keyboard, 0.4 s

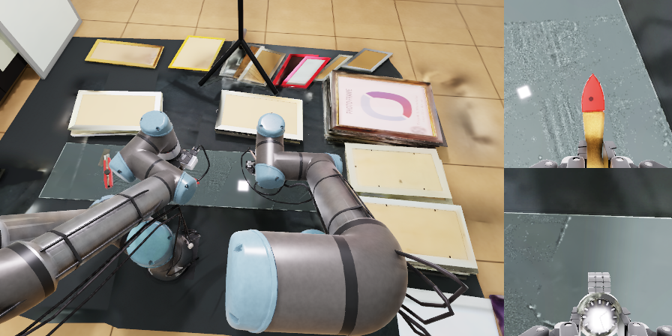R 64 885 432, -1 100 0, -100 -1 1, 36. L -240 878 430, -1 100 0, -43 0 -90, 18. Camera 940, 2 89 46, 100 -2 0

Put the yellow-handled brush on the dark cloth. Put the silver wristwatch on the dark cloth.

R> a44 r2 s70 q16 x36 L> a107 r2 s32 q8 x18
